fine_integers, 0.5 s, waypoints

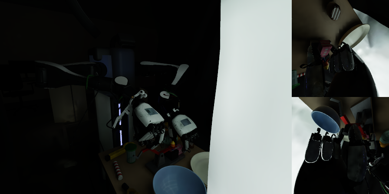R 466 -97 125, -3 57 -82, -100 -4 1, 16, tips 49 88 59, 51 47 65, 27 74 -2, 39 71 -18, 48 69 -36. L 454 77 32, 5 -41 -91, 99 12 1, 28, tips 33 -105 64, 36 -41 72, 25 -74 9, 40 -72 -4, 57 -69 -15. Camera 821 -345 411, -81 53 -25, 55 84 0
46594,-9663,12535,-19199,18465,6105,1619,4875,8811,5872,5094,4688,6511,2722,7370,-240,3921,7132,-1790,4783,6871,-3617,45414,7679,3172,18502,20854,-4000,2843,3340,-10485,6410,3605,-4085,7243,2516,-7404,871,4048,-7237,-436,5694,-6916,-1545

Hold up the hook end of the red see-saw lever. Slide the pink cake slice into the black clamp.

46582,-9687,12484,-19291,18310,6097,0,4878,8796,5865,5094,4683,6514,2722,7370,-240,3921,7132,-1790,4782,6871,-3618,45432,7037,3090,18510,20816,-4044,0,3341,-10492,6410,3605,-4080,7244,2516,-7404,871,4048,-7237,-436,5693,-6916,-1545
